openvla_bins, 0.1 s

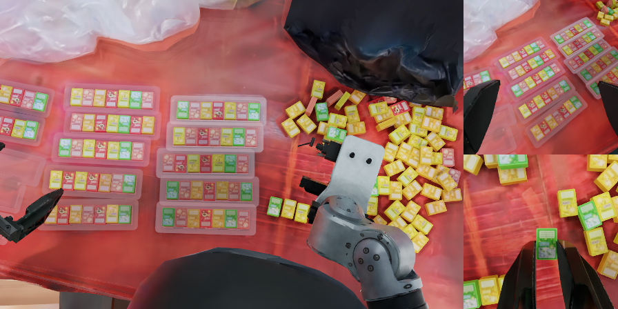R 144 50 772, 19 -20 96, 92 37 -10, 14. L -225 20 629, 51 -47 71, 79 58 -19, 82. Camera 799, 0 -22 -98

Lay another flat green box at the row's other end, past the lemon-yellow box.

127 133 127 128 128 125 25 128 128 128 128 128 128 255
